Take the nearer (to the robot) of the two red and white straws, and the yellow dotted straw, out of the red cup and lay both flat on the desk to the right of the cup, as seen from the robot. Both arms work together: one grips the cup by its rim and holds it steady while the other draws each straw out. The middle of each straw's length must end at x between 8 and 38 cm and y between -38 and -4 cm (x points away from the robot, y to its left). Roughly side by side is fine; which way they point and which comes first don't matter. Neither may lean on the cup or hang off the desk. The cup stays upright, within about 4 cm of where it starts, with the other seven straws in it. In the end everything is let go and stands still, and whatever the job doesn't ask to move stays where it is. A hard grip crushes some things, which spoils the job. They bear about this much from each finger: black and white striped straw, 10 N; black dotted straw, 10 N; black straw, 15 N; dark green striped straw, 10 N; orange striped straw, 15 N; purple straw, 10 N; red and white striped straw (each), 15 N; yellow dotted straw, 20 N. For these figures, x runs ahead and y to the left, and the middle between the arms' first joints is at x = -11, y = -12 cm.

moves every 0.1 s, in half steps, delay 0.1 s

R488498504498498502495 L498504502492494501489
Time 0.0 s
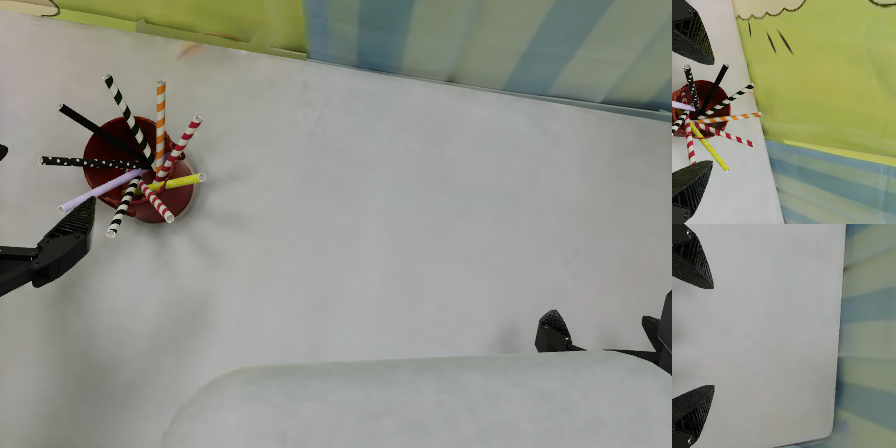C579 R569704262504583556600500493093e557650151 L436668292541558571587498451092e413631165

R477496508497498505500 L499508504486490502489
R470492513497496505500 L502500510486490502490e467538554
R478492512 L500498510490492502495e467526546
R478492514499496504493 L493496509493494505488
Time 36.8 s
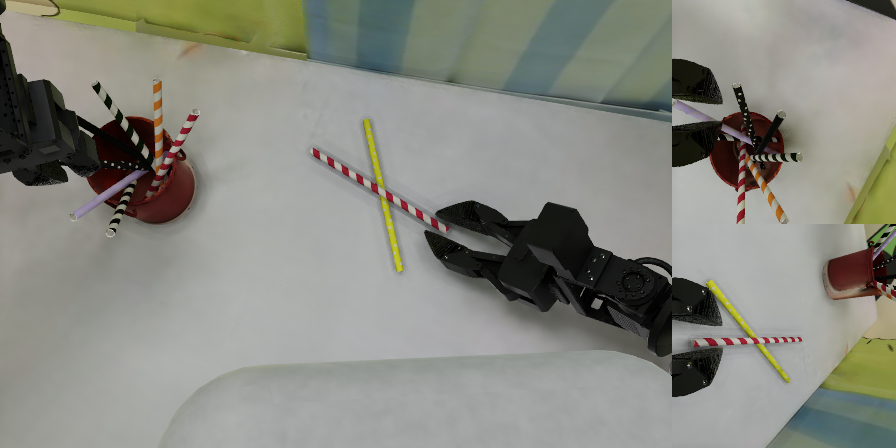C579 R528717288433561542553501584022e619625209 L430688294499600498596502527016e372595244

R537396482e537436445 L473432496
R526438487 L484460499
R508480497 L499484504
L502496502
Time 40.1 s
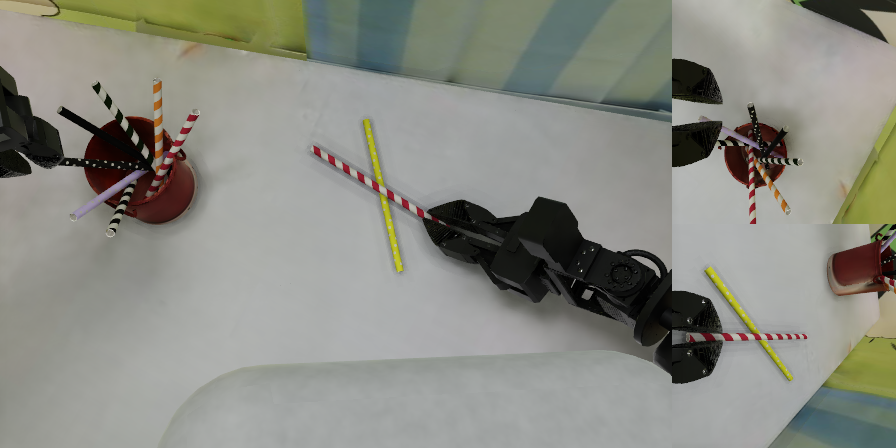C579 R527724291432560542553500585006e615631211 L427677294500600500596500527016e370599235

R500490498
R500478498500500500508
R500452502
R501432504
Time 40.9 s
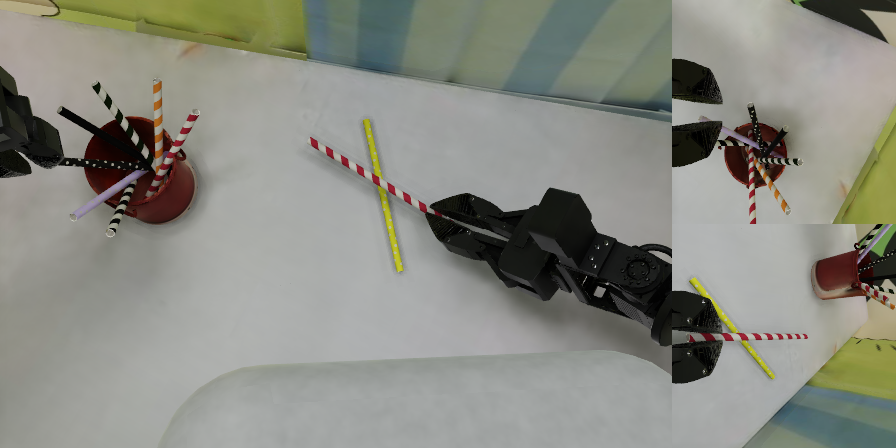C579 R526714290432560542553500585006e619627209 L427677294500600500596500527016e370599235

hold
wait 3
R503500493500514500500
R506500487500526500500
R503504471498532500500
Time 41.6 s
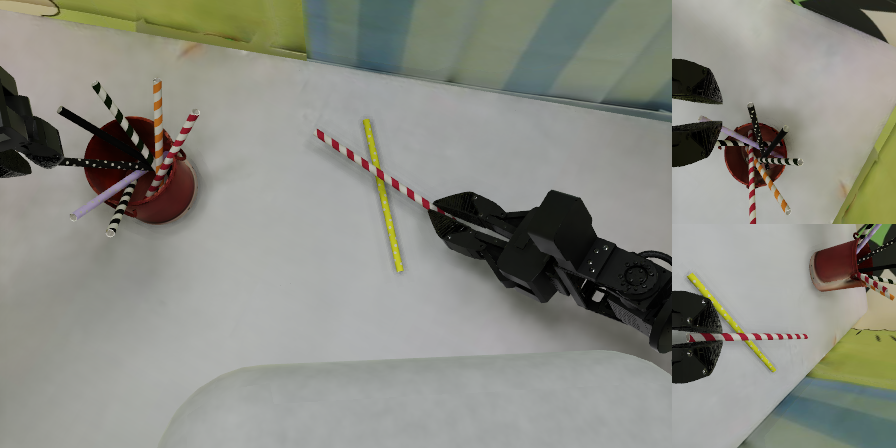C579 R527714291435560547559499581006e619627207 L427677294500600500596500527016e370599235

R503506469498536502500
R503508467498538502500
R505512467498538502500
R502514465498538502500
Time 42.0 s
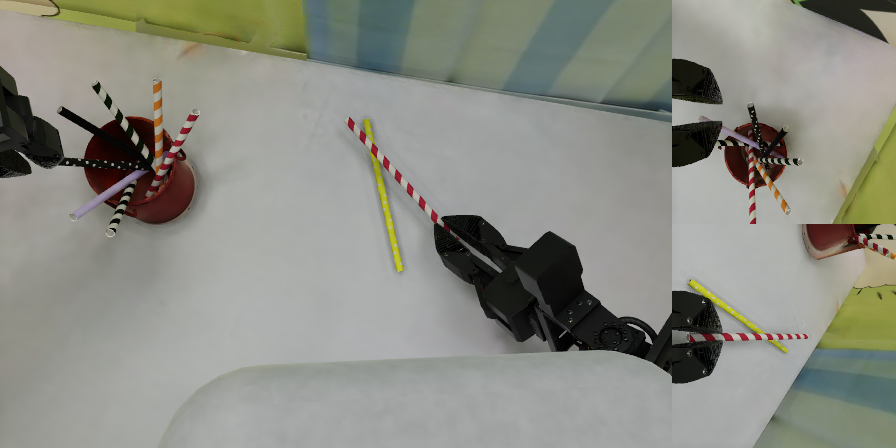C579 R530715287451560564579499562006e619628201 L427677294500600500596500527016e370599235

R500516464498536502500
R493512471498522502500
R496516476498520502500e482526475
R503516481500528502500
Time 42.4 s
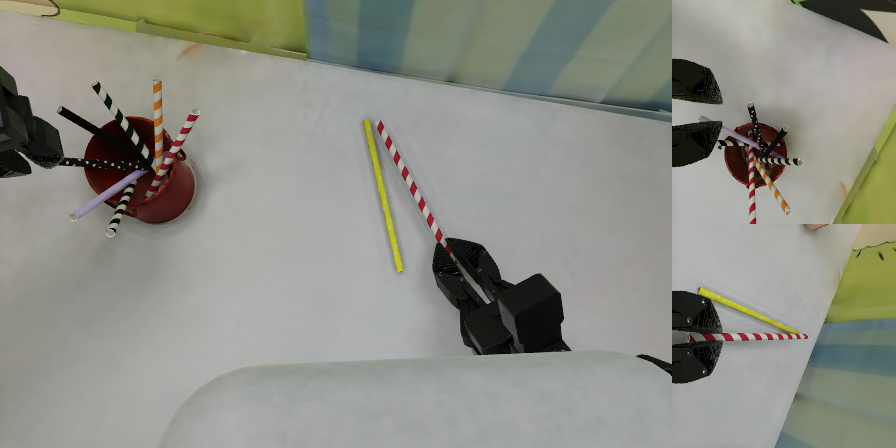C579 R531717282466560573590499543006e616632196 L427677294500600500596500527016e370599235

R500518478498524502500
R501524482498520502500
R504526489500522502500
R500522490500516500500
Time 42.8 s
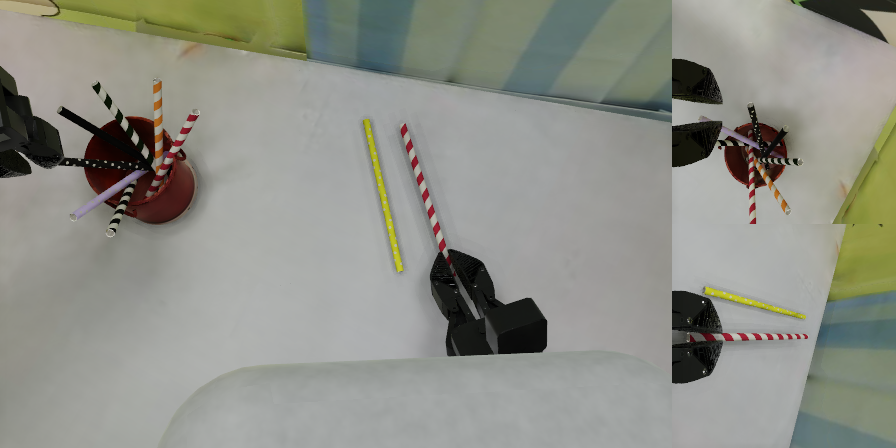C579 R532720279479559578596500527006e612638192 L427677294500600500596500527016e370599235

R499520494500506500500
R500520498
R500516498500500500517
R498508498498500500517
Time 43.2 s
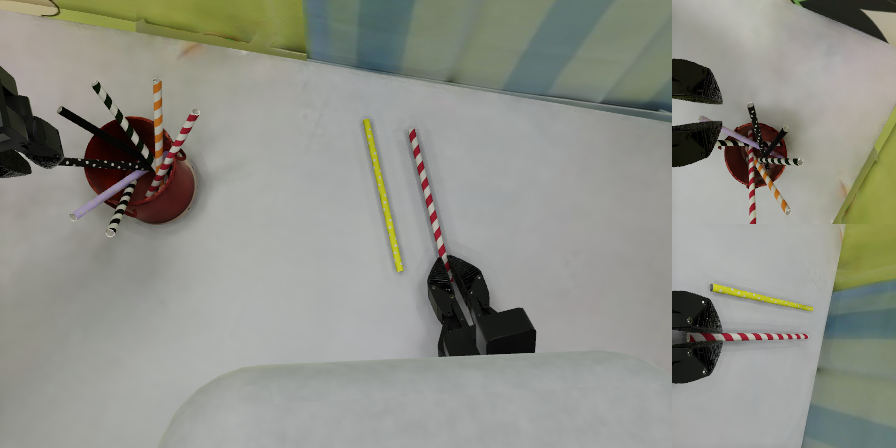C579 R532724278483559579598500522008e609641191 L427677294500600500596500527016e370599235

R498504498498500500514
R498502498500500500505
R498486500
R500472498
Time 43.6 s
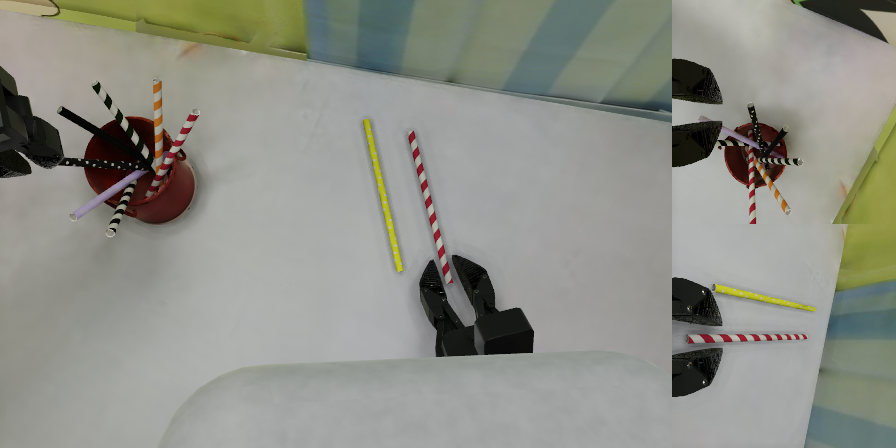C579 R532724278483559579598500522022e609641191 L427677294500600500596500527016e370599235

R503442491
R504420485
R506404473
R509400460e537444467
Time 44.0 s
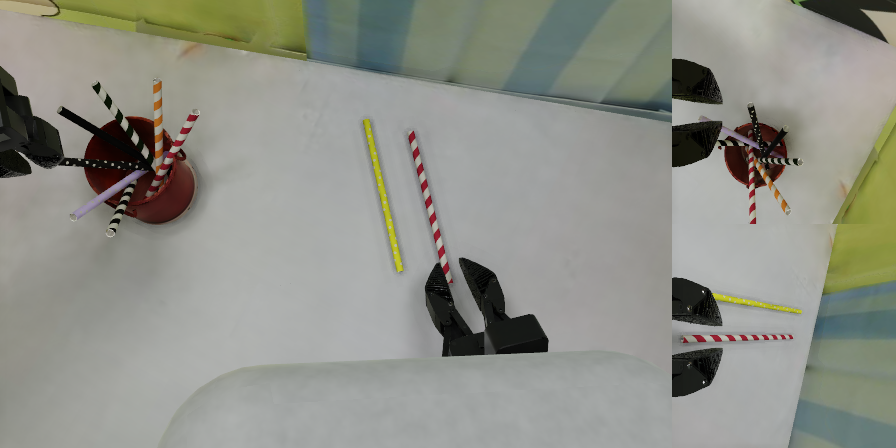C579 R532712275483559579598499522022e613636190 L427677294500600500596500527016e370599235

R505440471e522466474
R500480488
hold
hold
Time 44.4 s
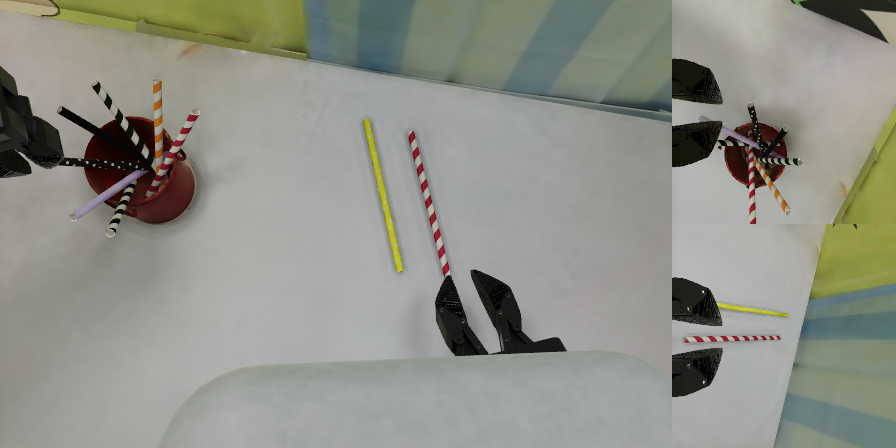C579 R533702270482559579598500522022e618630186 L427677294500600500596500527016e370599235

hold
hold
hold
hold
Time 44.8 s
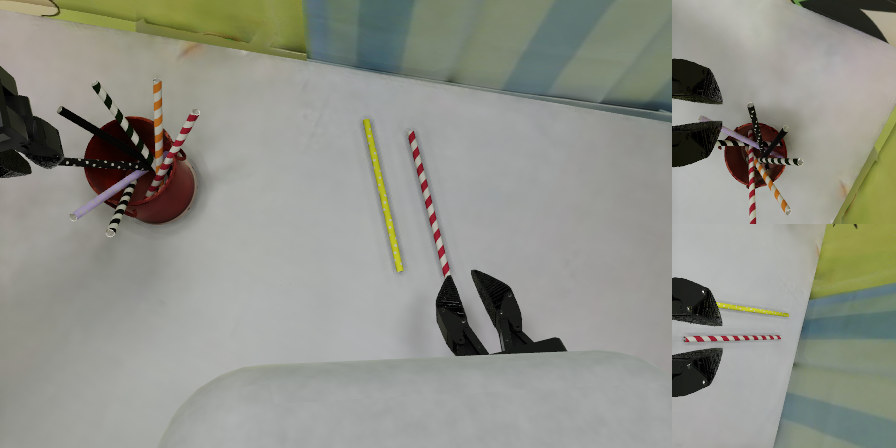C579 R533702270483559579598500522022e618630186 L427677294500600500596500527016e370599235

hold
hold
hold
hold
